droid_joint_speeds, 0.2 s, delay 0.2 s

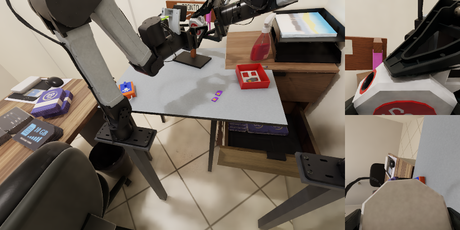R joints 38 112 84 4 -40 60, 367 109 233, 16 94 -31, 19 -34 -92, 78. L joints -23 90 23 74 13 -6, 362 119 227, 81 -58 13, -59 -80 7, 72. Camera -241 4 438, 62 29 -73, 28 -95 -14

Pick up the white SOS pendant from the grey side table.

[0.00, 0.00, 0.00, 0.00, 0.00, 0.01, 0.31, 0.00, -0.02, 0.00, -0.03, 0.00, 0.00, 0.69]
